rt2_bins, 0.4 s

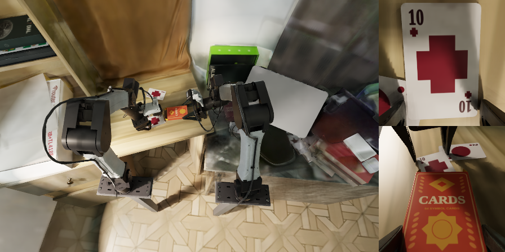R 331 18 47, -16 90 -41, 99 16 -4, 62. L 282 188 15, 11 -24 -97, -90 -44 0, 61. Camera -153 -23 848, 46 2 -89, 6 -100 1

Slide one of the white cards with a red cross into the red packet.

0 128 128 128 128 128 128 151 129 128 129 128 128 128 128
